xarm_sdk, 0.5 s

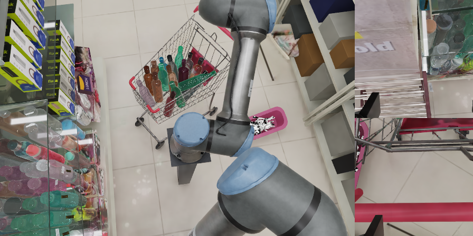R -362 -933 -172, -4 -2 -100, 55 -83 -1, 87. L 371 303 436, 48 0 -88, -3 -100 -2, 88. Camera 78 -1 1015, -5 -35 -94, -99 13 0
right.set_servo_cartesian([-361.5, -932.8, -172.4, -179.5, 2.5, 33.6])
right.set_gripper_position(848)
left.set_servo_cartesian([370.6, 302.8, 436.1, -178.9, -28.8, -2.3])
left.set_gripper_position(850)

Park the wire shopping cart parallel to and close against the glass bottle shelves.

right.set_servo_cartesian([-309.6, -1086.8, -176.7, -179.7, 22.4, 32.8])
right.set_gripper_position(849)
